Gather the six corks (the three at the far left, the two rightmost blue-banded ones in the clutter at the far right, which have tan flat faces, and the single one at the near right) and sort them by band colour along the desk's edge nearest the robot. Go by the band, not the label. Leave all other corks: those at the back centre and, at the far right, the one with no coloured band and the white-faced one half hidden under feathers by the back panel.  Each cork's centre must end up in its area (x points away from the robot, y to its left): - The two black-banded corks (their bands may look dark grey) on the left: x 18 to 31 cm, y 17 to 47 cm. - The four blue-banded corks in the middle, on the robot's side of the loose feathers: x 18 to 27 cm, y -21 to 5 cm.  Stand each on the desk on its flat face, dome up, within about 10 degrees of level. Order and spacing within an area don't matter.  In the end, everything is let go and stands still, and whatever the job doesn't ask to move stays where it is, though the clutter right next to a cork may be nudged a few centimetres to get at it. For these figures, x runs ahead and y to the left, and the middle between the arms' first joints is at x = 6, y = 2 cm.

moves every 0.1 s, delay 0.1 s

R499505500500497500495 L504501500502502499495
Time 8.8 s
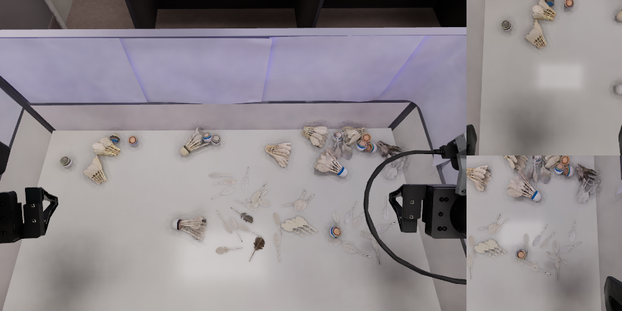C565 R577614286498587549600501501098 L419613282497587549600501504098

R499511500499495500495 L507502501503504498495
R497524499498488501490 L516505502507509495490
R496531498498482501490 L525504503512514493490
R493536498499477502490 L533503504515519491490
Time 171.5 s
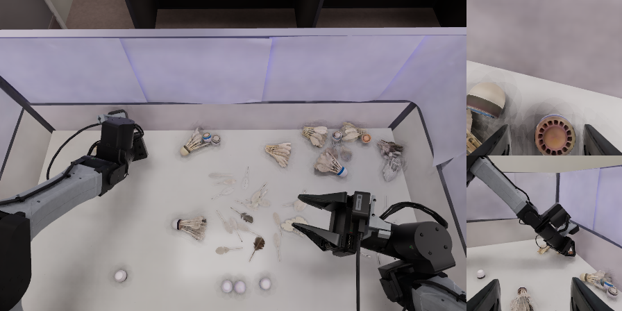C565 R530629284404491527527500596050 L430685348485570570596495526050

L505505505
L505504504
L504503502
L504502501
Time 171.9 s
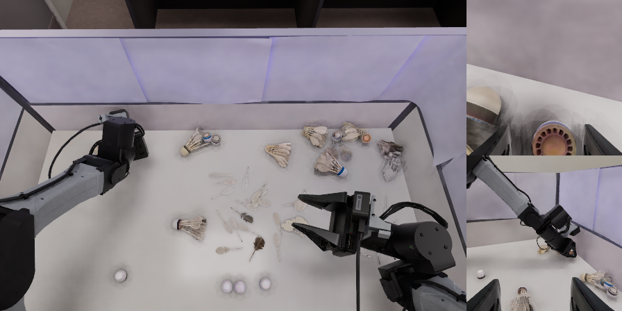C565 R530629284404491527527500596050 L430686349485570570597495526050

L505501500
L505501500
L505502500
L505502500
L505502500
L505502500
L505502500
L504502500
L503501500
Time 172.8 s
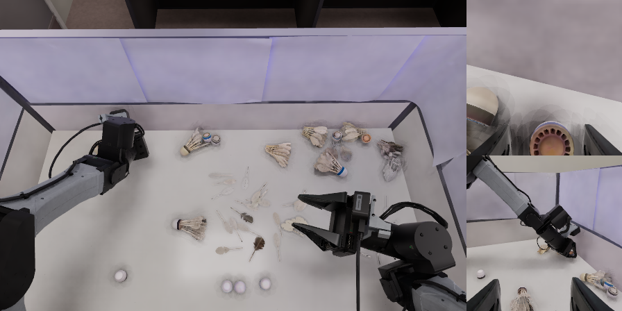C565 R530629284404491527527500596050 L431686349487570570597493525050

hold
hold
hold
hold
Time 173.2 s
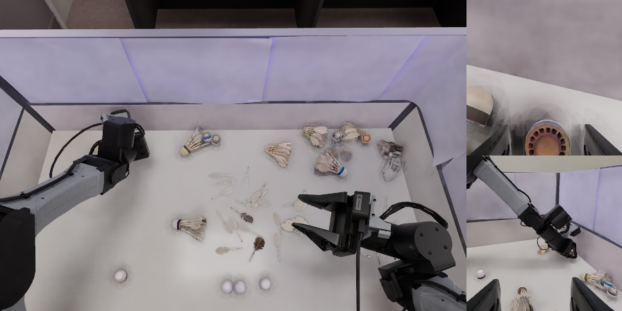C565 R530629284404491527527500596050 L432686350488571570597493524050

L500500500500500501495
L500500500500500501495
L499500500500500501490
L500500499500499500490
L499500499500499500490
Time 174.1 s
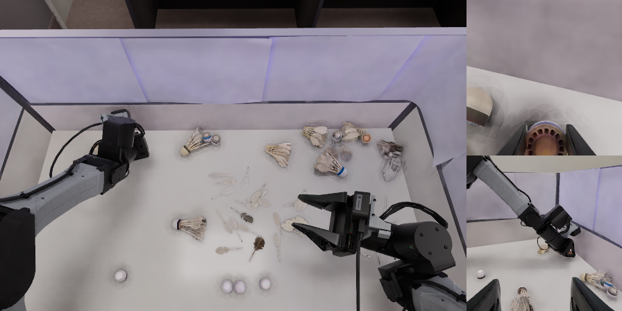C565 R530629284404491527527500596050 L432686350488571570597493524025

L500500499500499500490
L499500499500499500495
L500500499500499500495
R493503503499500499500 L500494498500499500495
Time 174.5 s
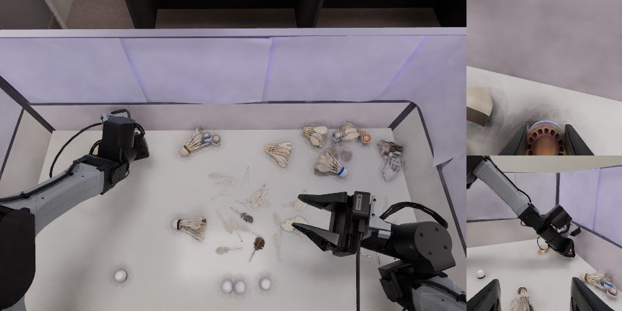C565 R530629284404491527527500596050 L432686350488571570597493524025

R485505505498500498500 L500489497500499500505
R473509511497500496500 L500477495
R463511515496501495500 L500465493
R464511517496502495500 L500458492
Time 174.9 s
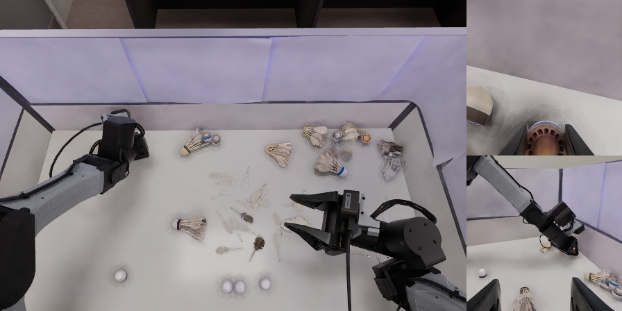C565 R523631285403494525525501597050 L431686349488572569597494524025

R468512517496503496500 L501445491
R471512517496503496500 L501439490
R477509514497503497500 L500448489
R483505511499503498500 L504453484499500497500
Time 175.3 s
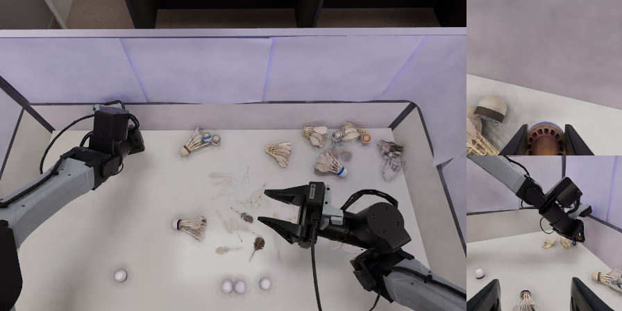C565 R513635288403499525525505597050 L431671349488570570597492523025

R488502508500503499500 L510457478498501494500
R492501506 L521464470496504487500
R495500505 L530465466496506481500
R497499504 L536470463495508476500
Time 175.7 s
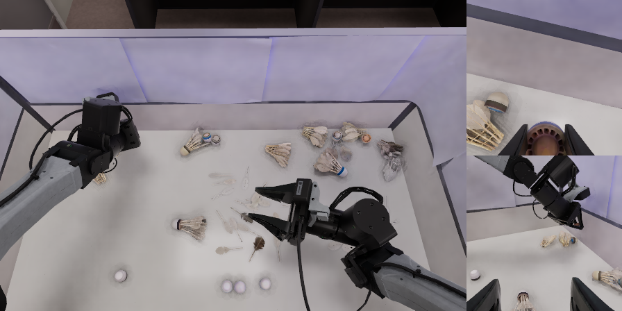C565 R511636290404500527527505596050 L437660344499571570596482520025

R497498503 L538479459494509474500
R497498503 L539486457492509474500
R497498502 L541487457492510473500
R497498502 L542483459493510472500
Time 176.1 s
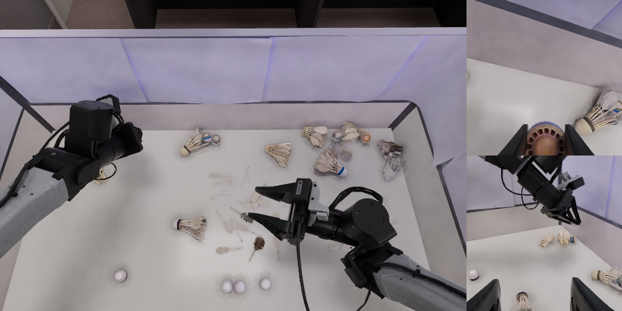C565 R511636290404500527527505596050 L446656336519572567592463514025

R497498502 L542480459494510472500
R497498502 L542476461495509471500
R497498502 L543473463496509471500
R497498502 L543472463496510471500
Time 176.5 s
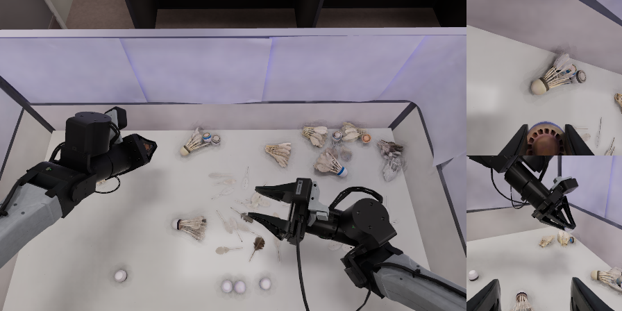C565 R511635290404500528528505596050 L457653326542568560581442509025

R498500501 L543472463496510471500
L542472463496510470500
L542471463496510470500
L541469463497510470500
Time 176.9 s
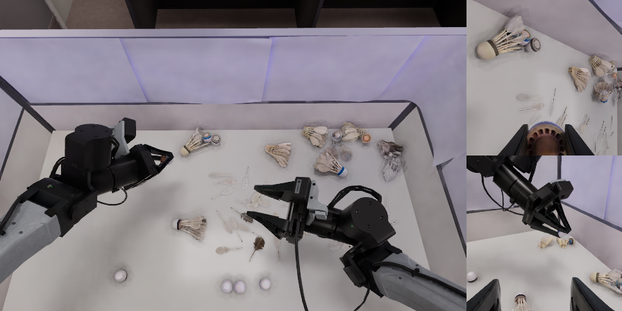C565 R510635290404500528528504596050 L468649317563558552564424507025

L541467464497510470500
L541465464498510469500
L540464464498510469500
L539463464498510469500
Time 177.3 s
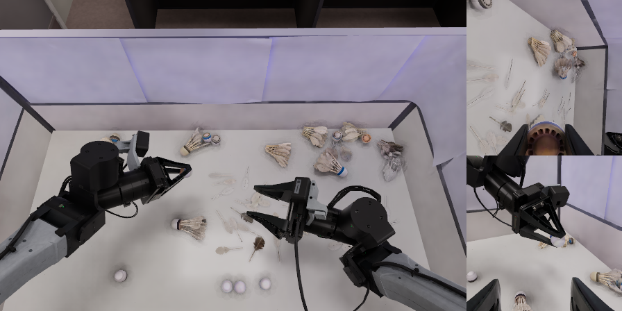C565 R510635290404500528528504596050 L480646308580541544543410506025

L537461465498510470500
L526464474500508476500
L522468477500507478500
L519474479499506481500
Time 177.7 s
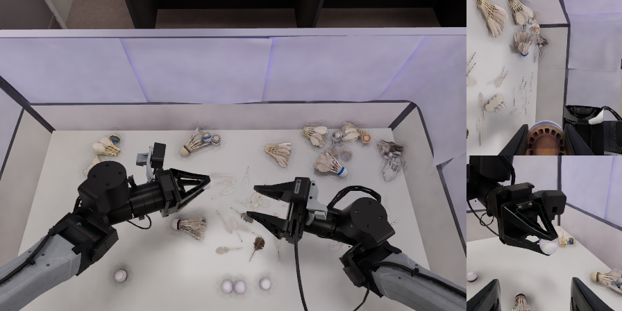C565 R510635290404500528528504596050 L490638301590522538522403505025

L520481478498506483500
L517488480498506487500
L514493485498504489500
L511495488498503491500
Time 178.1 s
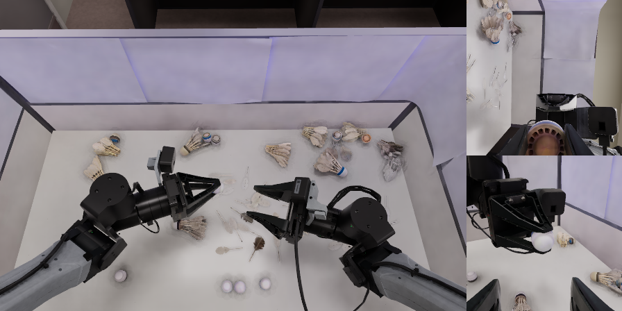C565 R510635290404500528528504596050 L495635297594510534509401505025

L511497489499503492500
L510499489499503494500
L508499490499502495500
L507501492499501496500
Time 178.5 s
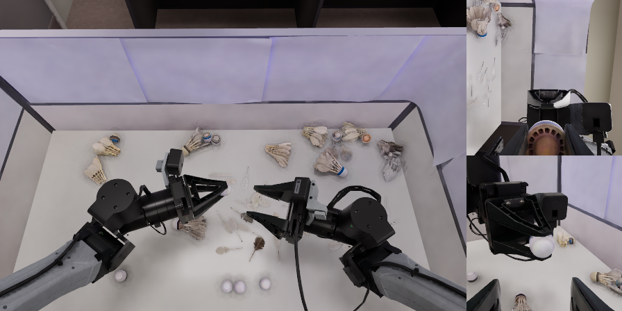C565 R510635290404500528528504596050 L499634295595505531503400505025

L507503494499501497500
L505505495
L503503496
L501499495
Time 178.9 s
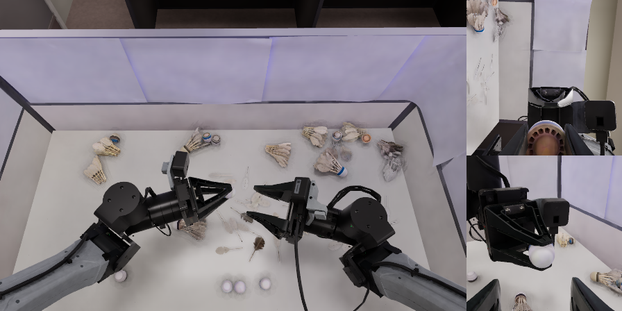C565 R510635290404500528528504596050 L501636295595504530503400506025

L501497495
L501498495
L501498495
L501498495
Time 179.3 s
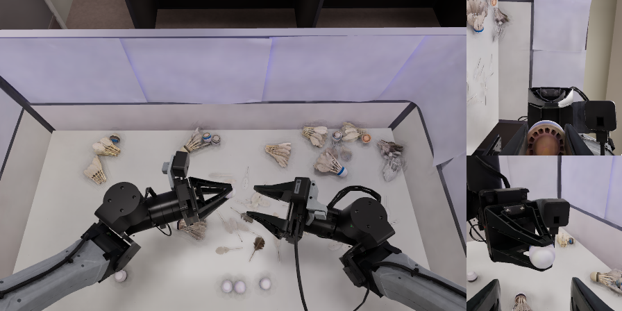C565 R510635290404500528528504596050 L501636295595504530502400505025

L501499495
L500499495
L501499495
L500499495
L500499495
L500499495
L500499495
R497500501 L501499495
R494501502 L500499496
R487501504500501501500 L500499497
R482501506 L499499498
R486499506501502502500 L499499498
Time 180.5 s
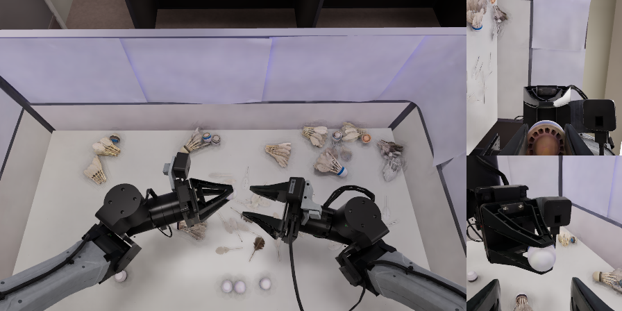C565 R507637291404501527527505596050 L501636294595503530502400506025

R489496507502502503500 L499499498
R491494507502503503500 L499499498
R489493507502502503500 L499499498
R492493505502502503500 L499499498
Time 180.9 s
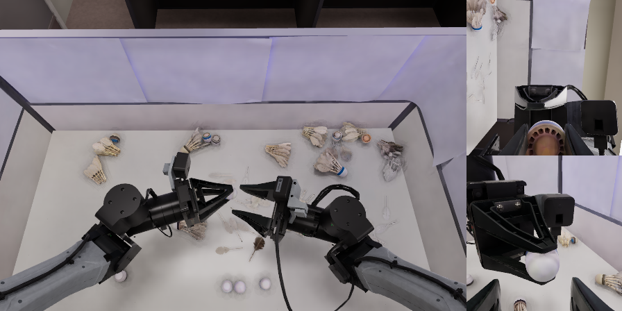C565 R502638292404500528528505596050 L501636294595503530502400506025

R494493505502501502500 L499499498
R494494505 L499499498
R492494504 L499498498
R493496503 L499497499
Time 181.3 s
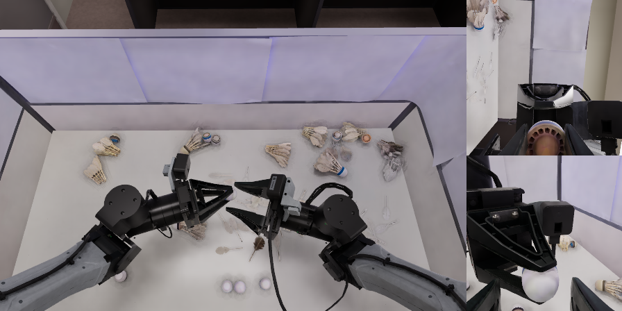C565 R500637293404499528528504596050 L501637294595504530502400507025

R495498503 L500496499
R496498504 L500496499
R497498503 L500496499
R498498502 L499496499
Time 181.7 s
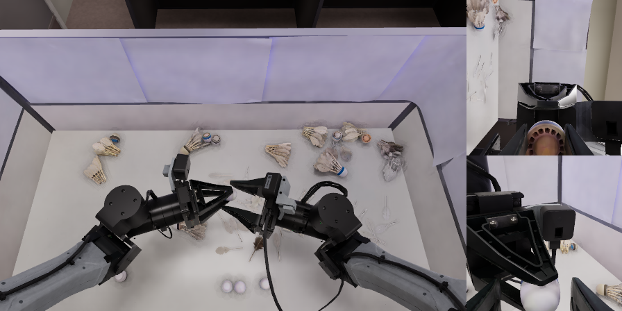C565 R498637294404499529529504596050 L501637294595504530502400507025

R499498501 L499496500
R500498501 L499496500
R500498501 L499496499
R500498501 L499496500
R500498501 L499496500
R500498501 L499496500
R500498501 L499496500
R500498501 L499496499
L499496499
L499496500
L499496500
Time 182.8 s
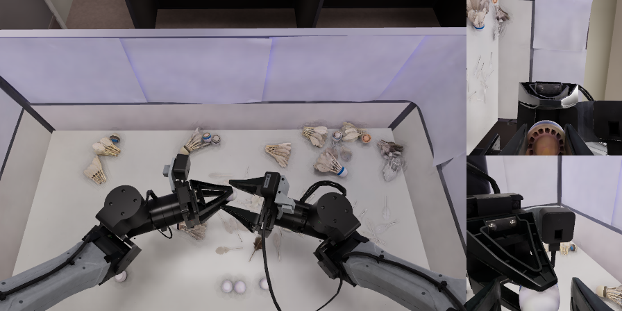C565 R498637294404499529529504596050 L501636294595504530502400507025

L499496500
L499496499
L499496499
L499496499
L499496499
L499496500
L499496500
L500497500
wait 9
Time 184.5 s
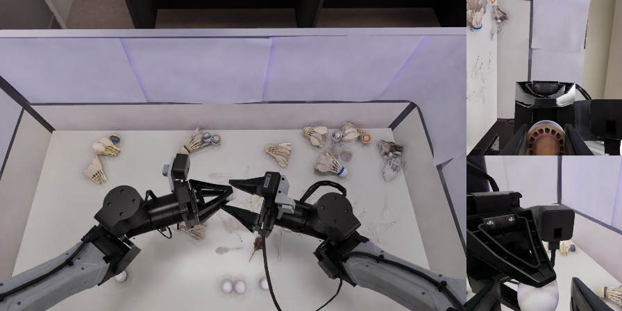C565 R498637294404498529529504596050 L501636294595503530501400506025

hold
R500500500500500500495
R500500500500500500495
R500500500500500500490
R500500500500500500490
R500500500500500500490
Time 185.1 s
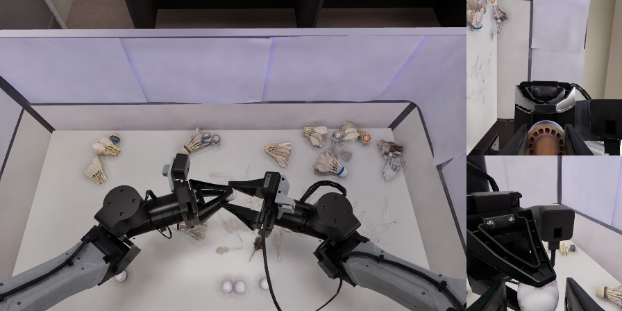C565 R498637294404498529529504596037 L501636294595503530501400506025

R500500500500500500490
R500500500500500500490
R500500500500500500490
R499500498500499500490
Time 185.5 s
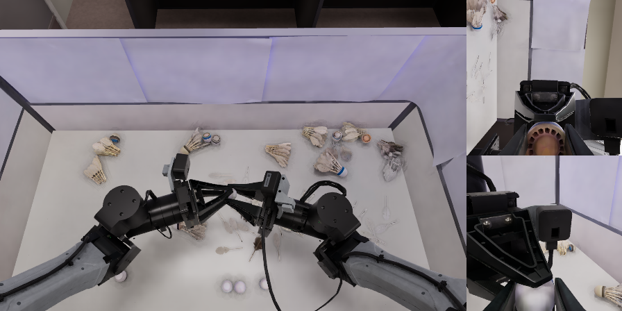C565 R498637294405498530530504595025 L501636294595503530501400506025

R499500498500499500490
R499500498500499500495
R500500498500499500495
R499500498500499500495 L500500500500500500520
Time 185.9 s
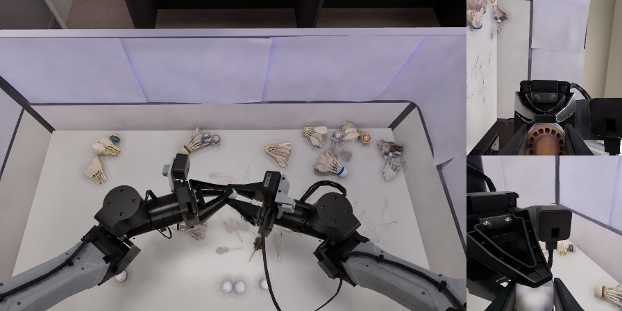C565 R498637294405498530530504595025 L501636294595503530501400506025

R499500498500499500505 L500500500500500500520
R499500498 L500500500500500500513
R499500498
R499500498
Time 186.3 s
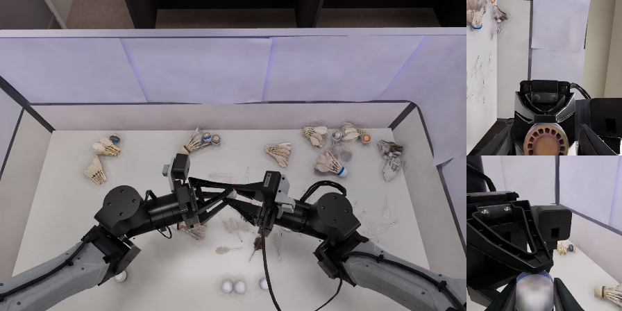C565 R498637294405498530530504595025 L501636294595503530501400506044

hold
R502500497 L495500499
R505501497 L490500498
R511504493498500497500 L479502498500500503500
R516508489496501493500 L470508498500499506500
R520515483492502486500 L463517506502498513500
R522523481489503480500 L461521513504498519500
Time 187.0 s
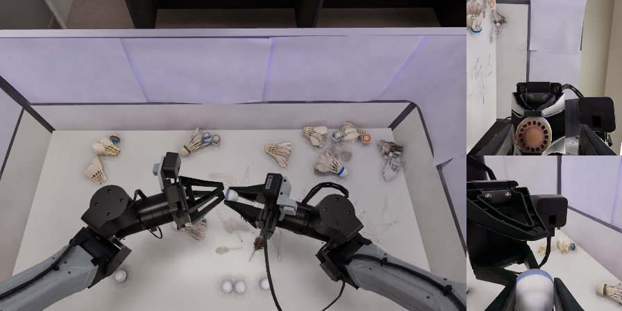C565 R500637292404502530530505595025 L493633295594504533503400504044

R522530480487503476500 L462529516505499525500
R523539479486504473500 L464533518504500528500
R518539484487504477500 L477529509502502522500
R520541483487504476500 L476530508502502522500
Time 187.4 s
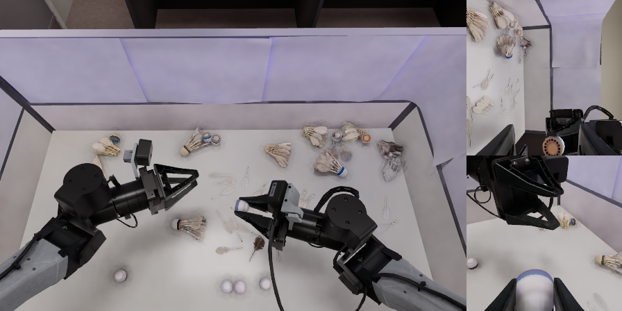C565 R505640287407522531533507594025 L481636303589521540523403498044

R521539480487504475500 L473531508502501524500
R523535475487504473500 L467529514504500527500
R525530474487504472500 L463527518506499528500
R527528474488504472500 L462530518506498530500
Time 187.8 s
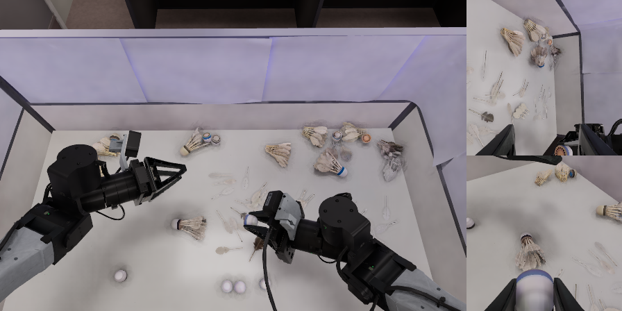C565 R510650282416546530538510592025 L473639308583537543543410494044

R529531472487504471500 L462535517504498531500
R532534469486504470500 L462538517503497531500
R533533468486504470500 L462540518503497532500
R535530468487504470500 L462543518502497532500
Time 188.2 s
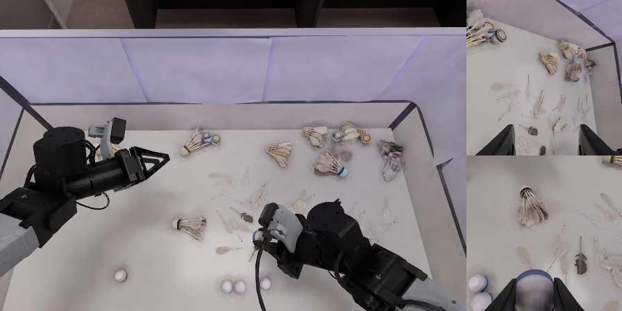C565 R516658275432569525544511589025 L463642315569552550565425489044

R536528468487504471500 L462543518502496532500
R537526467487504471500 L462540519502496532500
R538526466487504471500 L461538519503496532500
R539528465486505470500 L461536519503496531500
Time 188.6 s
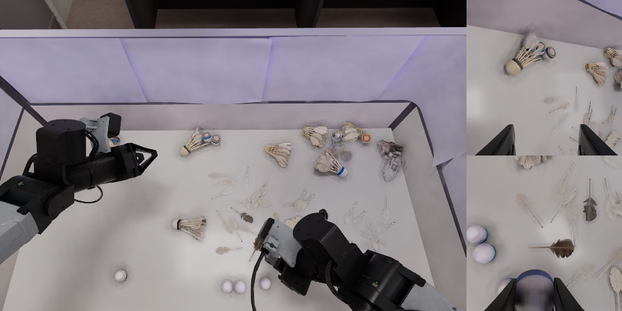C565 R523664267452586519548508587025 L453649321550565557583446489044

R541530464485505470500 L461535519503496531500
R542529463485505470500 L462534518503495531500
R542527463486505470500 L463532519503495531500
R535527470488505474500 L463531518503495531500
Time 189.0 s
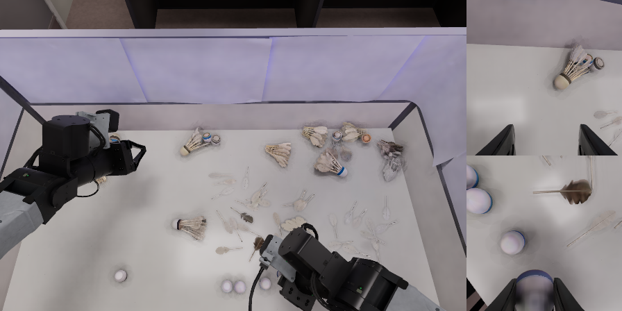C565 R531673257475597508552506585025 L444654326529572563595470490044

R528528477490504478500 L464528519504495531500
R518529489493503484500 L465527519504495531500
R509529496496502489500 L466525520506495531500
R505524499498501493500 L467525521506495531500
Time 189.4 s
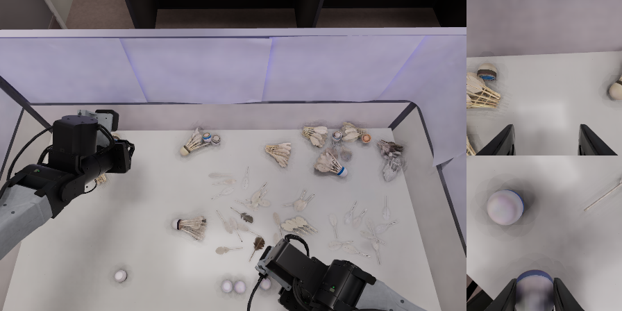C565 R534682254491600501556504583025 L434660331506573568600497494044

R503519500499501496500 L469525519506495529500
R504512499500500497500 L476524514504496523500
R507510497499500496500 L482525510502497518500
R510508495498500495500 L485526507500498514500
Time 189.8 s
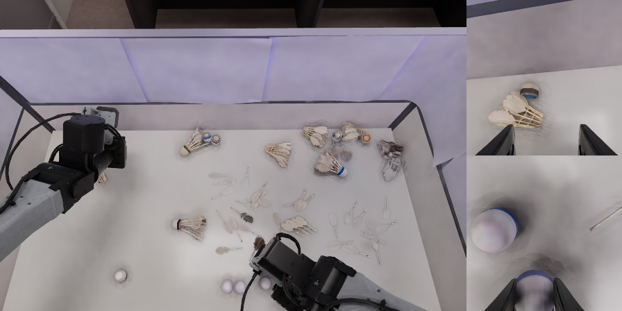C565 R532686256490600502556503582025 L427662337488567573598518499044

R511508494498500495500 L488528505498499512500
R512507493498500495500 L489530503497499511500
R512506493498500495500 L490529502497499510500
R513506492498499495500 L491527500496499508500
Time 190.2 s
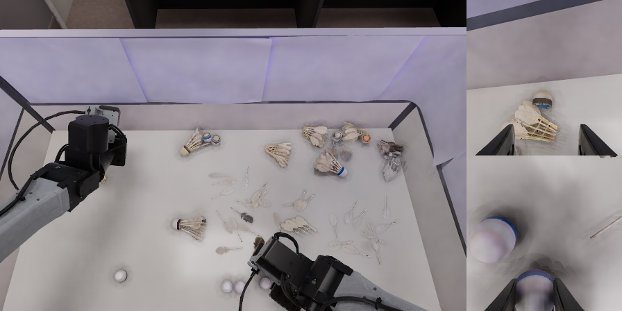C565 R531687256490599503557503582025 L425664340482564575597526501044

R513506492498499494500 L492527499496499506500
R514506492497499494500 L492528500496499505500
R514506491497499494500 L492530501495500505500
R514505491497499494500 L493529499495500505500
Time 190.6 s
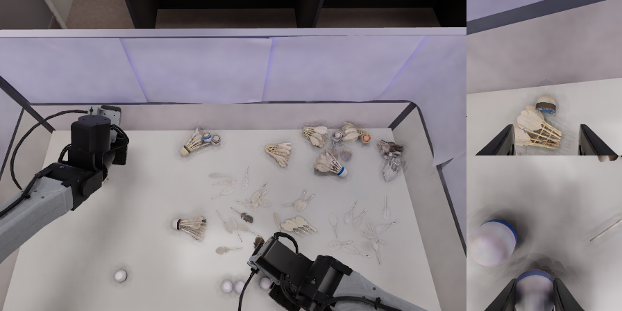C565 R531687256490599503557503582025 L424665341481563575596528501044

R514505492497499494500 L494526497495500504500
R514505492497499494500 L494523497495499504500
R514505492497499494500 L494522496495499504500
R514504492498499494500 L494523496495499504500
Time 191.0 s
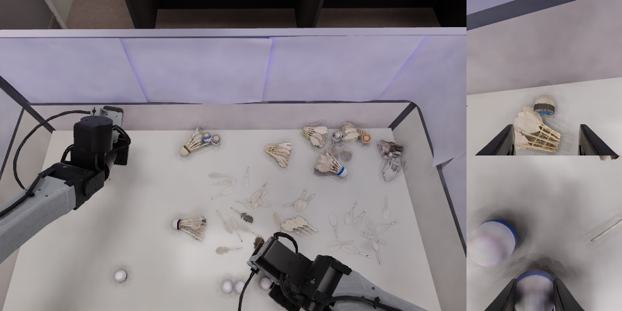C565 R531687256490599503557503582025 L424666342481563575596528500044

R514504492498499495500 L494522496495499503500
R513504492498499495500 L494523496495499503500
R513504491497499495500 L494523496495499503500
R512503492498500495500 L494523496495499503500
R512503492498499495500 L494523496495499503500
R512503492498499495500 L494523496495499503500
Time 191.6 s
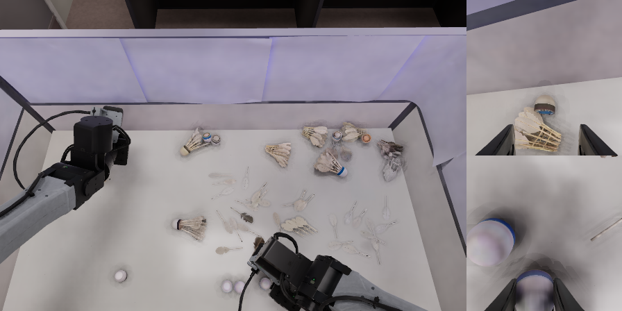C565 R531687256491600503557503582025 L424666342481563575596529500044

R512503492497499495500 L494520495495499503500
R512503492497499495500 L495514496496500503500
R512503492497499495500 L497506498
R512503492497500495500 L498502498
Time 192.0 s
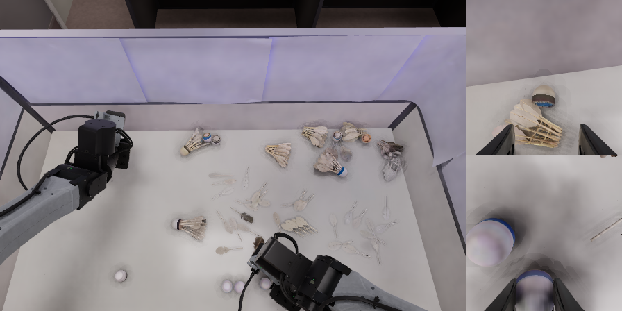C565 R531687256491600503557503582025 L423671341479565573595530500044

R512503492497500495500 L499502498
R511503493498500496500 L499502498
R510503493498499496500 L499502498
R510503494498499496500 L499502498
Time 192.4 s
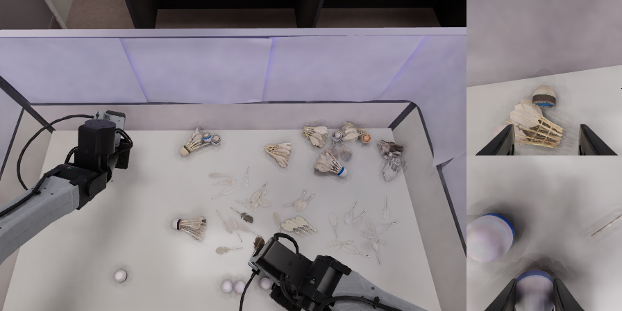C565 R532688256492600502557503582025 L423671341479566573595531499044

R510503494498499496500 L499502498
R510503494498500496500 L499502498
R509503494498500497500 L499502499
R509503494498500497500 L499502499
R509503494498499497500
R509503494498499497500
R509503494498500497500
R509503494498500497500
R509502494499500497500
R509502494499499497500 L500500499501496499511
R509502494498499497500 L501499498502492497511
R508502495499499497500 L502498498503485495506
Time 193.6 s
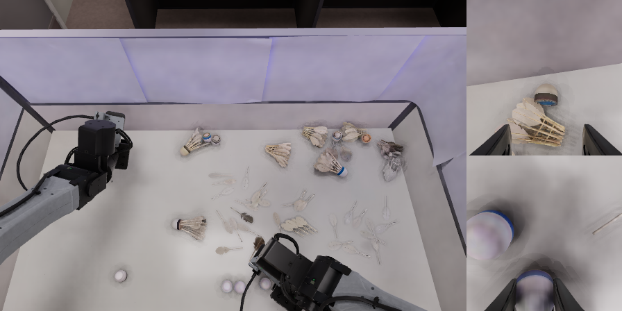C565 R532688255492600502557503582025 L422671341477565572595532502055

R508502495499500497500 L502498497504479493500
R508501495499500497500 L505496497505475491500
R508501495499500497500 L506491498506473490500
R508502495499499497500 L503489498507471490500
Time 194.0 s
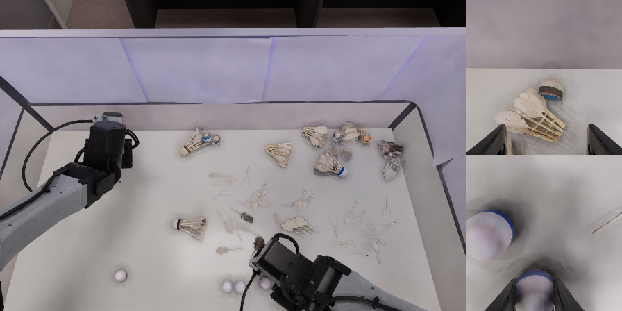C565 R532688255492600502557503582025 L423672340467565569594526521055

R508502495499499497500 L501490497507470490500
R508502495499499497500 L499493494506469490500
R508502495499500497500 L499495492506469491500
R508502495499500497500 L499495490505470491500
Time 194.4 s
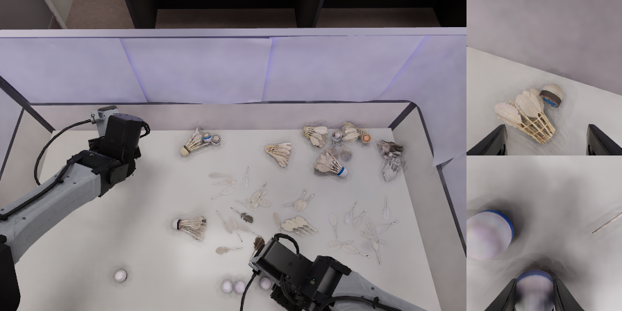C565 R532688255493600502557503582025 L424669341455564562587515548055

R507501495 L499495489505470492500
R506501496 L499495488505470492500
R506501496 L499495487505470493500
R506501496 L499496485504470493500
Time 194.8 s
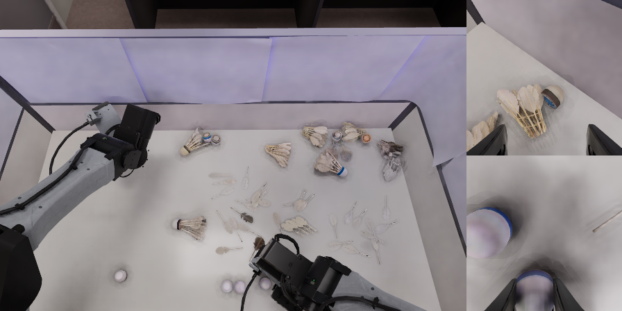C565 R533688255493600502557502582025 L426668342444565552569501573055

R506500496 L498496483503470493500
R506500496 L497498482502471494500
R505500496 L495499481501472495500
R505500496 L490509484500479498500
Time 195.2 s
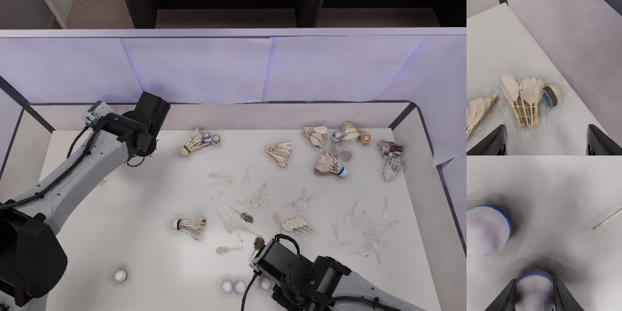C565 R533688255494600502557502582025 L427667342439567542549491587055

R504500497 L485517486498486501500
R504500497 L480525490497492502500
R504500497 L480529496497496503500
R504500497 L483522499498497502500
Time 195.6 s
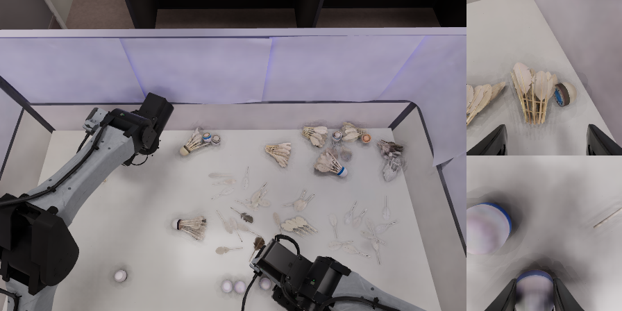C565 R533688255494600501557502582025 L424673340436569534540492591055

R504500497 L486519503
R504500498 L490516504
R503500498 L492517503
R503499498 L493514501498501502500
